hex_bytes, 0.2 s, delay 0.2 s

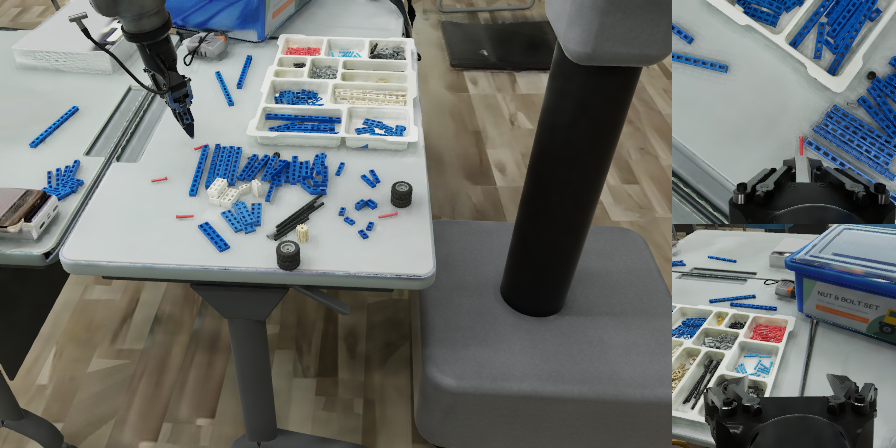R 121 446 1263, -79 60 -14, -17 1 99, 88. L -231 532 864, 15 98 10, 55 0 -84, 12. Camera 568, 0 64 77, 100 0 0

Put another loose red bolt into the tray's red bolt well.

8008008008008008000007DF81380B7F07F6807DCF
